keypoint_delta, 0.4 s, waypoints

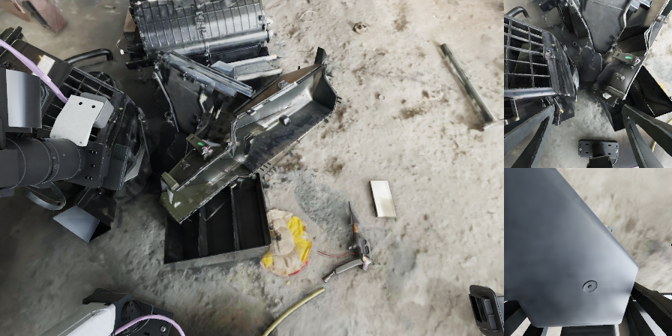R 584 680 -113, 3 98 21, 100 -4 5, 76. L -253 432 205, 11 88 47, 97 2 -26, 90. Camera 743, 1 92 39, 100 -1 0

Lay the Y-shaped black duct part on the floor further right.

R498517500530496505449504502
